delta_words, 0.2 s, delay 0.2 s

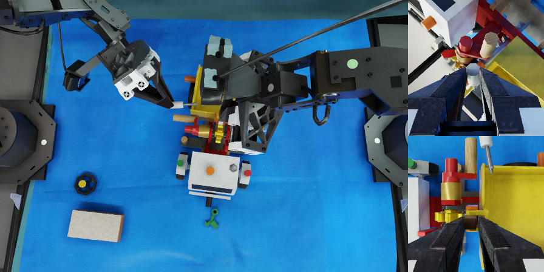R 41 467 151, -48 87 8, 13 -2 99, 12. L -67 499 183, 55 59 -59, -1 71 71, 11. Camera 657, 1 97 23, 100 -1 0

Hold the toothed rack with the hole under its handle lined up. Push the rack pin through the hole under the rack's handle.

R left 1 up 1 tipaway 0 close 12 L right 14 up 9 near 13 cw 8 tipleft 2 close 11
